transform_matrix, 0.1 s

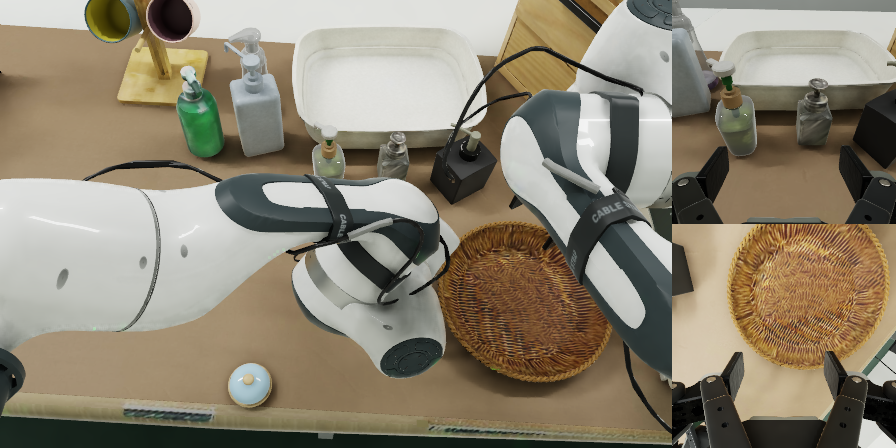R 397 -271 219, 1 -2 -100, -87 -50 0, 69. L 492 -71 129, 90 7 -43, 7 -100 0, 87. Camera -3 1 851, 52 -1 -86, 4 -100 4
right matrix: 0.500 -0.866 0.011 0.397 -0.866 -0.500 -0.015 -0.271 0.019 -0.002 -1.000 0.219; gripper: 0.069
left matrix: 0.424 0.075 0.902 0.492 0.031 -0.997 0.068 -0.071 0.905 -0.001 -0.425 0.129; gripper: 0.087

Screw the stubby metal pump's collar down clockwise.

done
